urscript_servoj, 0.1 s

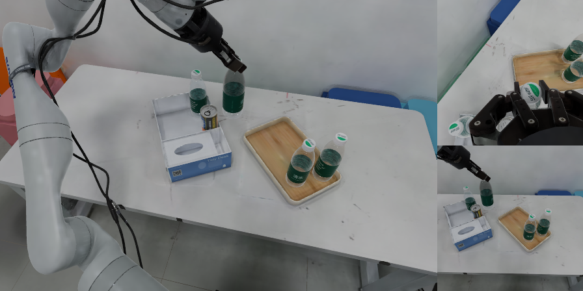R joints 42 44 205 -93 -75 -99 25, 532 83 328, 54 -34 -77, -53 -85 0, 33. Camera 17 -214 767, 50 35 -80, 56 -83 -1
servoj([0.7381, 0.7629, 3.5771, -1.6156, -1.3098, -1.7247, 0.4285])
rq_move(157)

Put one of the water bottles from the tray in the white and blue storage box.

servoj([0.7936, 0.6745, 3.5818, -1.5945, -1.3063, -1.8047, 0.4145])
rq_move(255)
